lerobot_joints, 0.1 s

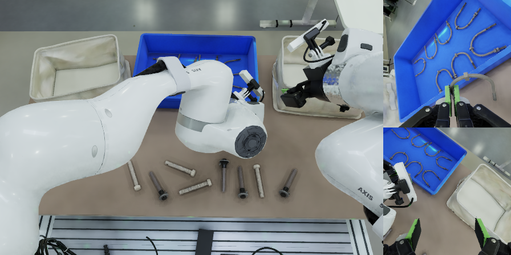R joints 14 -42 8 -151 -3 148 -12, 445 -233 291, 64 16 -75, 53 -80 28, 86. L joints -49 15 -4 -112 68 128 -56, 517 -36 121, 76 17 -62, -37 -69 -63, 6. Camera -1 0 853, 49 3 -87, 2 -100 -2
{"right_j1.pos": 14.2, "right_j2.pos": -42.1, "right_j3.pos": 8.4, "right_j4.pos": -150.8, "right_j5.pos": -2.8, "right_j6.pos": 148.1, "right_j7.pos": -12.1, "right_grip.pos": 99, "left_j1.pos": -48.5, "left_j2.pos": 15.0, "left_j3.pos": -4.0, "left_j4.pos": -112.3, "left_j5.pos": 67.6, "left_j6.pos": 128.5, "left_j7.pos": -56.3, "left_grip.pos": 7}

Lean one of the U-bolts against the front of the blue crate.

{"right_j1.pos": 14.2, "right_j2.pos": -42.1, "right_j3.pos": 8.4, "right_j4.pos": -150.8, "right_j5.pos": -2.8, "right_j6.pos": 148.1, "right_j7.pos": -12.1, "right_grip.pos": 100, "left_j1.pos": -51.0, "left_j2.pos": 17.3, "left_j3.pos": -3.7, "left_j4.pos": -112.2, "left_j5.pos": 73.4, "left_j6.pos": 127.3, "left_j7.pos": -67.7, "left_grip.pos": 0}
